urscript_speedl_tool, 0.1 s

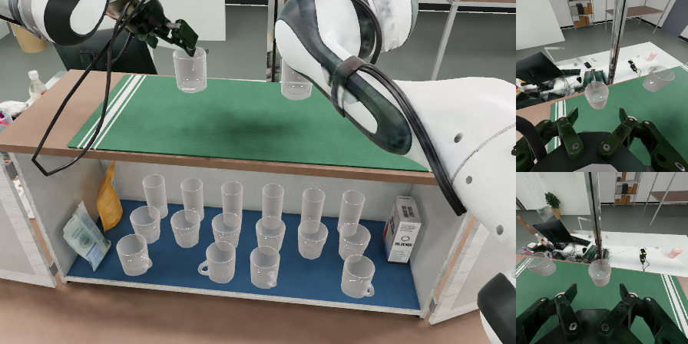R 107 309 810, -7 71 70, 100 1 8, 88. L -166 326 838, 28 74 61, 91 -1 -41, 87. Camera 903, 1 61 79, 100 -2 0

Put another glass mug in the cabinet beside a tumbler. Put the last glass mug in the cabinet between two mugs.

speedl(in_tool([0.003, 0.000, 0.001, 0.00, 0.00, 0.00]), a=5) # right
rq_move(0) # right
speedl(in_tool([-0.003, 0.001, -0.002, -0.03, -0.01, 0.03]), a=5) # left
rq_move(1) # left
